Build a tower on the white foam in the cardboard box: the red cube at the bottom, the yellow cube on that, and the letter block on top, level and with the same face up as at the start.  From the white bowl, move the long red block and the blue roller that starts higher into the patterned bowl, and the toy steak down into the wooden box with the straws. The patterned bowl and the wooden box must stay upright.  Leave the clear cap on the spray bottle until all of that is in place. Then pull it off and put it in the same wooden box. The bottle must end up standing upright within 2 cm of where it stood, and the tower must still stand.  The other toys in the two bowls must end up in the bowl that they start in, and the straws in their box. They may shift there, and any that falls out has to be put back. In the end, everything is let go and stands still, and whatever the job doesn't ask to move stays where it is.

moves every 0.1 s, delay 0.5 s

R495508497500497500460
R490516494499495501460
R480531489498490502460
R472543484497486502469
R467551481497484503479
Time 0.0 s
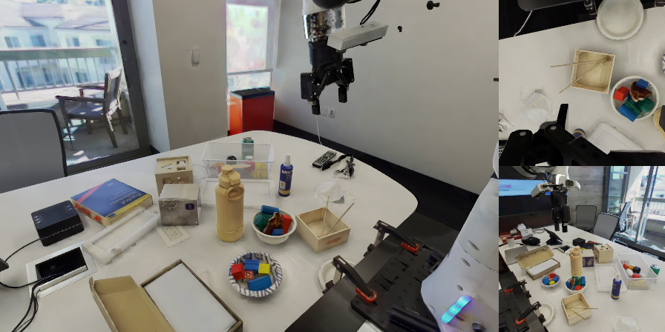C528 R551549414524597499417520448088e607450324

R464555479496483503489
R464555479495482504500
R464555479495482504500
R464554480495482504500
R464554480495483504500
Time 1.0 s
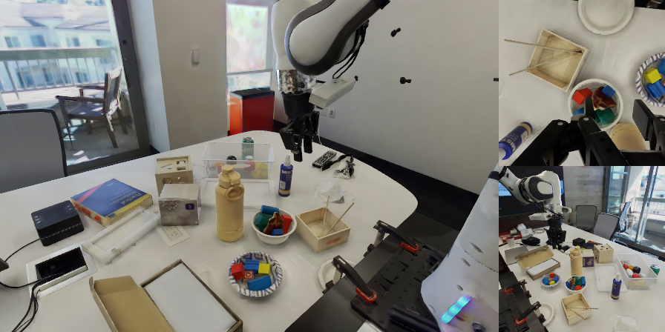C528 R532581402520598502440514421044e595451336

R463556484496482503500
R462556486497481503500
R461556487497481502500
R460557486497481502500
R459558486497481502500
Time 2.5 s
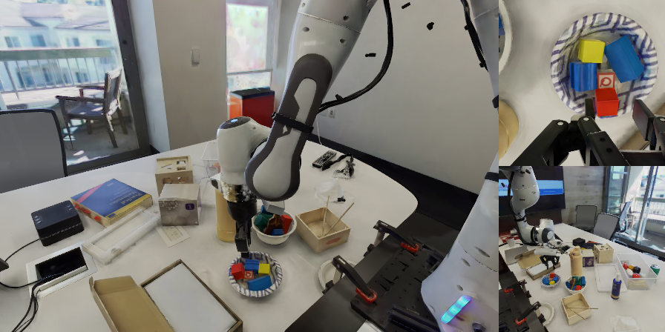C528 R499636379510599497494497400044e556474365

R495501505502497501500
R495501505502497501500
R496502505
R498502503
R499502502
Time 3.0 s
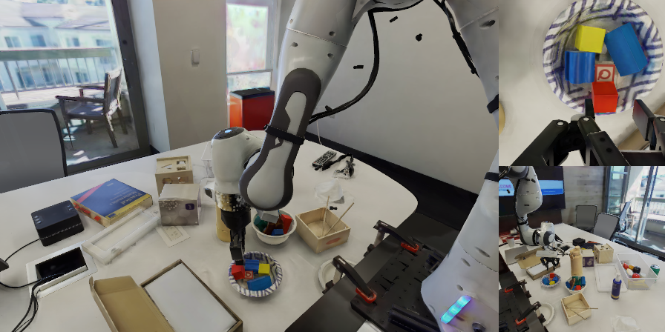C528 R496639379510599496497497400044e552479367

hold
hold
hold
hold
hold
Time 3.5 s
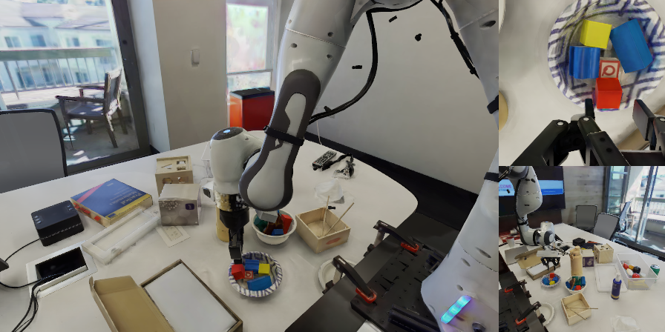C528 R495639380509600498500498400044e551479367

R499509498
R498518496500499499500
R499523496
R499525496
R499524497
R500522499
R500519500
R500518500
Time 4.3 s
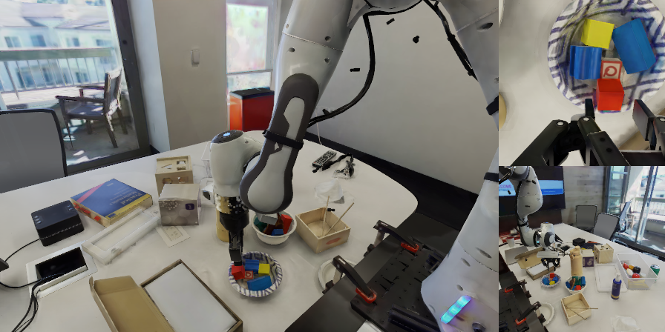C528 R495644379509600499502498400044e549482367

R500512499
R500507498
R499503498
hold
R499499499501503500500
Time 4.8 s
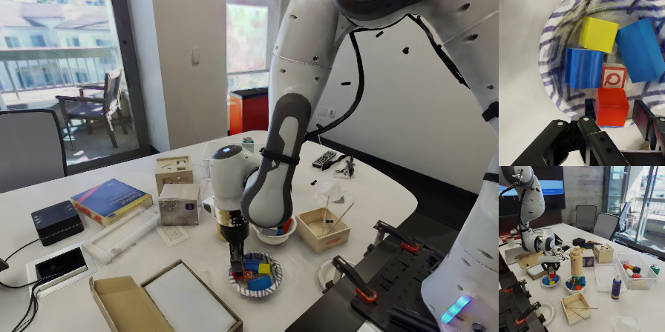C528 R496651379510600498503498400044e546487368

R499499499501503500500
R500499499501503500500
hold
hold
hold
hold
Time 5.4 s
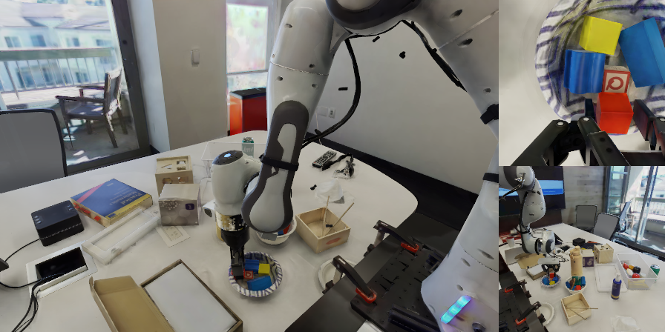C528 R496653379510600499503498400044e544489368

hold
R500499500500500500460
R500499500500500500460
R500499500500500500460
R500499500500500500469
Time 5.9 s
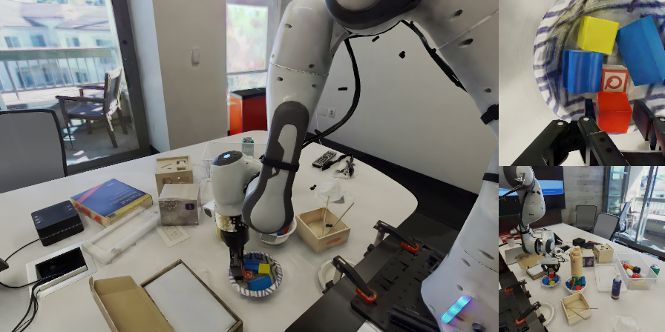C528 R496653379510600499501499400044e544489368

R500499500500500500471
R500499500500500500471
R502490499500500500471
R503481499
R502468497
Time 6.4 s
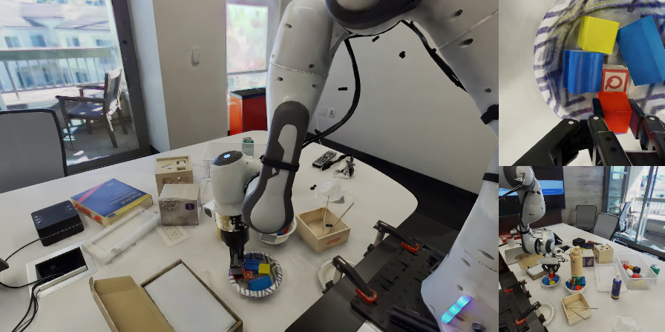C528 R496653379510600499501499400029e544488368

R501456495
R490459485499497503490
R479465476498494507490
R464475461496490514490
R450484451496487519490
R447490449496485521490
R448493452496485520490
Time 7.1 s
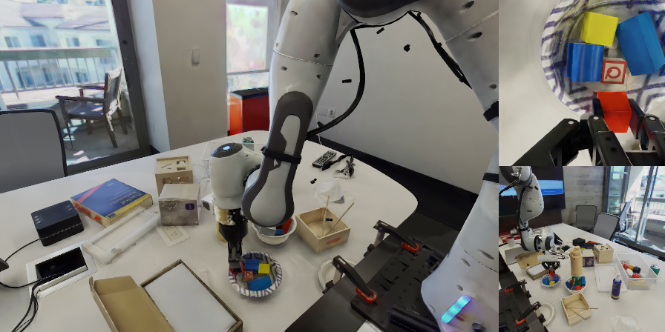C528 R493645379507600501502501400029e546484366

R459503462497487516490
R468511472498489513490
R478521486499492508490
R485528495500495504490
R490523502500496502490
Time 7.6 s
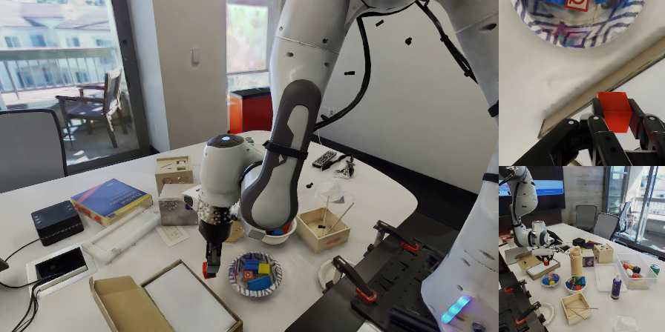C528 R474636363484599497515500401029e546481362

R492516504501497501490
R493509505501497501490
R493505505501497501490
R494503504501497501490
R495503503501497501490
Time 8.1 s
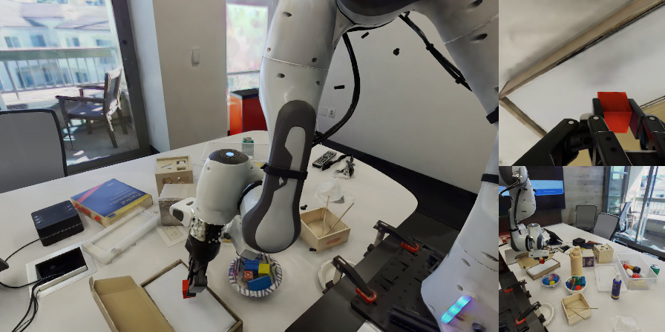C528 R468641354475596493522499402029e541486360

R497504503
R498503502
R499502501
hold
hold
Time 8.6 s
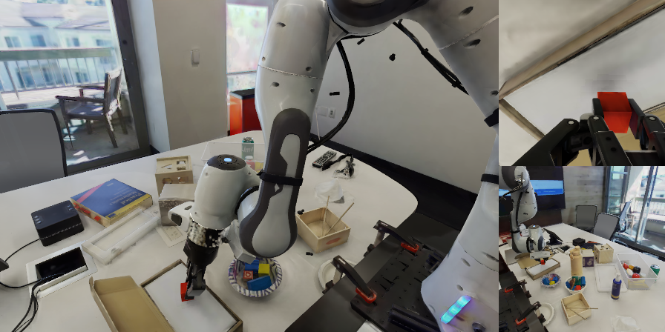C528 R466642355474596494524500403029e540489360

hold
hold
R500504500
R498510501
R499514500
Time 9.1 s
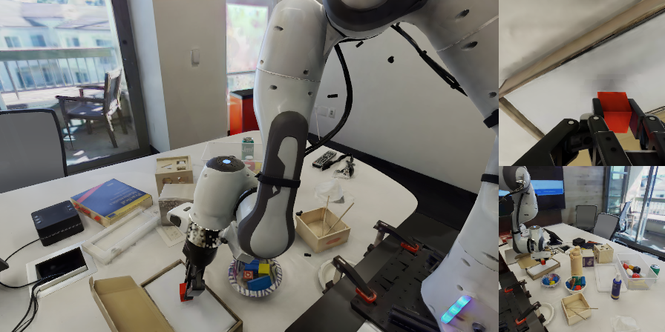C528 R466643355474596494525500403029e539490361

R499517500500501499490
R499514499
R499509499
R499504499
hold
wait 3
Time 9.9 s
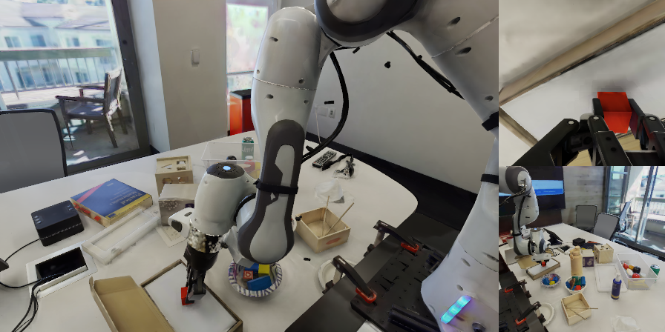C528 R466648356475596493525500403029e537493361

R499500499500501500514
R499500499500501500514
R500500499500501500514
R500500500500501500508
hold
hold
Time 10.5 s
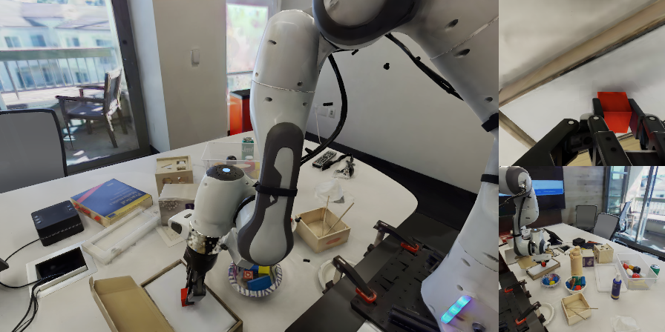C528 R466648356474596494525500403029e537494361

hold
hold
hold
hold
hold
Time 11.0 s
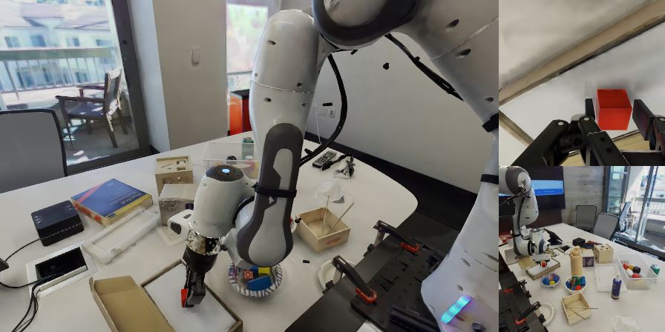C528 R466648355474596494525501403044e537493360

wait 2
R504491499
R507482500
R510475500
R513469501
R522471506502491496500
R531476511503481492500
R546484518506467487494
R556489525509457485493
R561493529510451484495
R563494528511448484500
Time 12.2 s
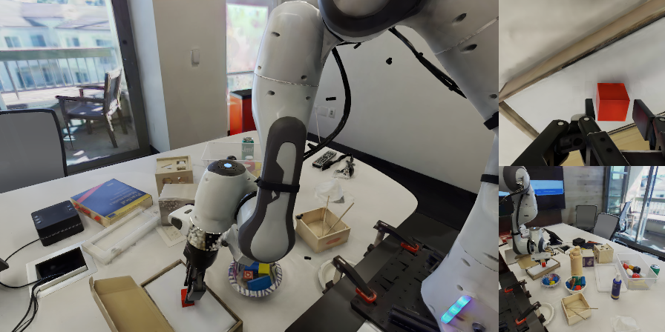C528 R466643356473596495525501403044e540490361

R562494526511446483500
R562494526511446483500
R560493527511446483500
R559493528511447483500
R551498527510455486500
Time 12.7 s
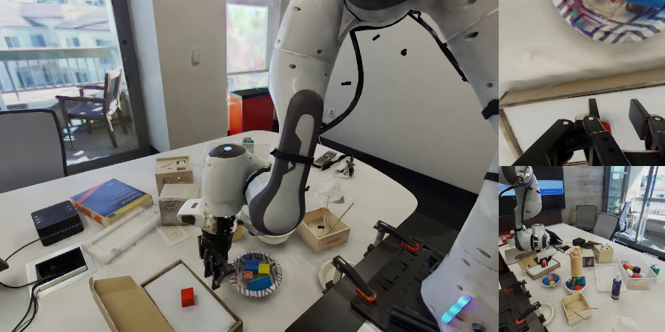C528 R484642364493600496567502426037e548484368

R542503525509464489500
R530509521506476492500
R520513516505485495500
R511510511503491497500
R505507508502494498500
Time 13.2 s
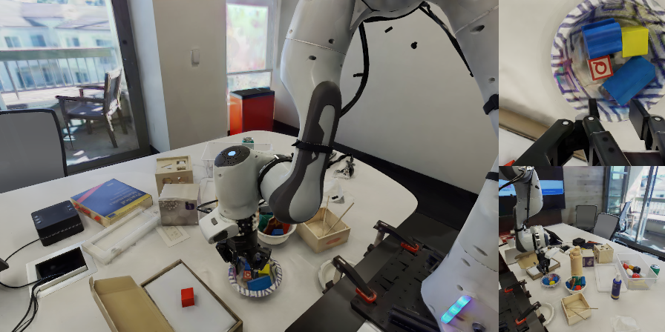C528 R505644373512599511598490484037e552481370

R500503507502495499500
R498501507502496500500
R498501507502496500500
R499501507502496500500
R499501505501497499500
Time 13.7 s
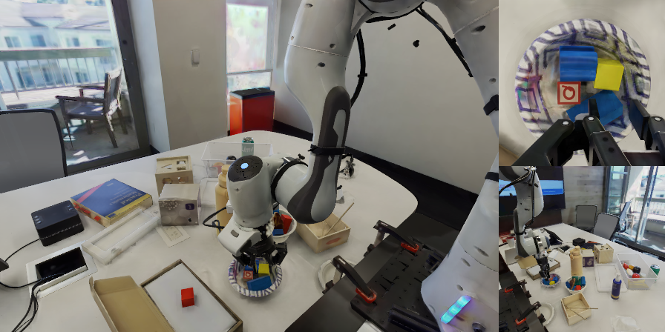C528 R512648376515598516599485496037e552481370

R500501503
R500500502
hold
hold
hold
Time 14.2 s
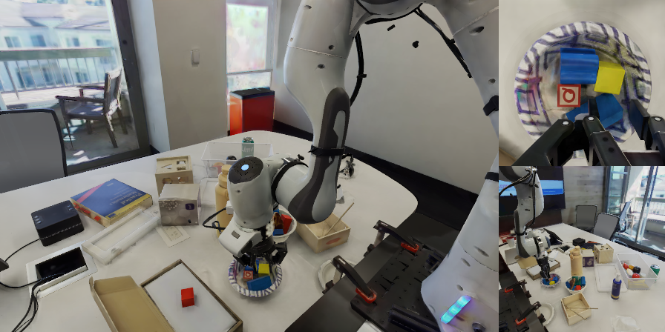C528 R512648377514597517599486499037e551482370

hold
hold
hold
hold
hold
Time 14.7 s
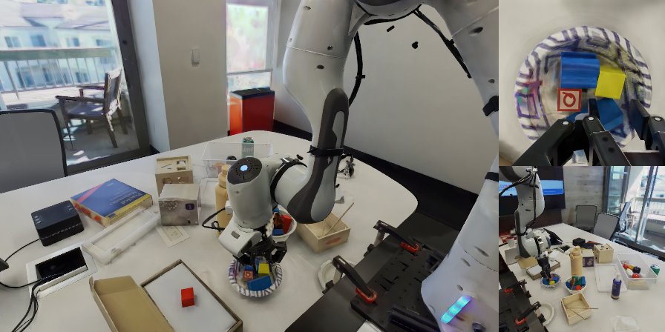C528 R512648378515597518599485500037e551482370

hold
hold
hold
hold
hold
hold
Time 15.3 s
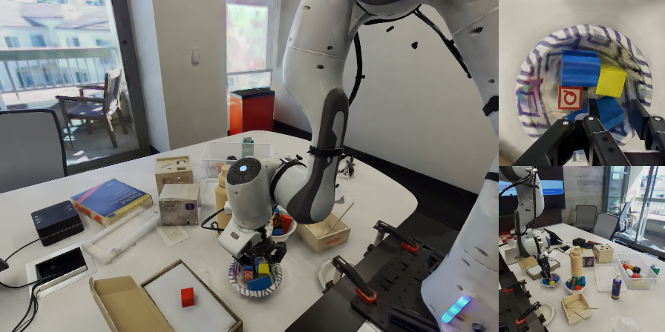C528 R512648378515597518599485500037e551482371

hold
R501506501501499501500
R501512504
R501517505
R501521506
R500523505
R499523504501500503500
R498518502501500503500
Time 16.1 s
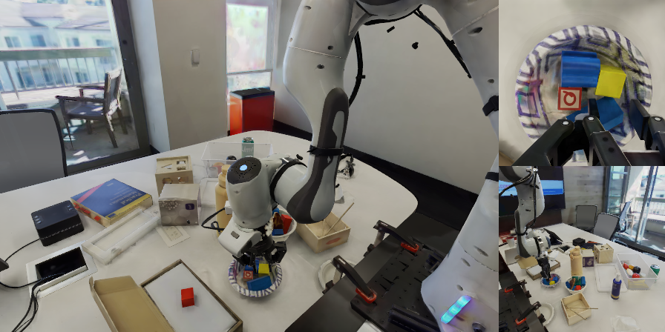C528 R512648378515597518599484500037e551483371

R497512500501501503500
R499511499
R500510500
R500510500
R500510500
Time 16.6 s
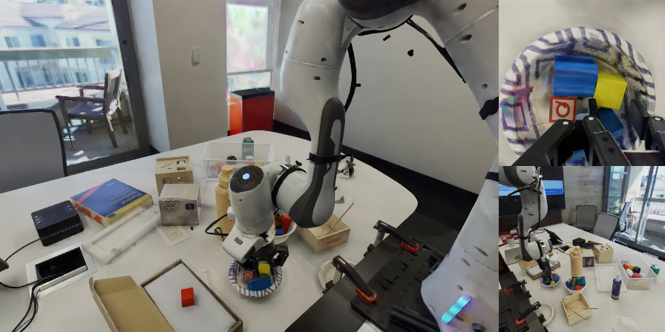C528 R513654379515597518599484502037e549487373

R501510500
R501510500
R502509501
R502509501
R500506501
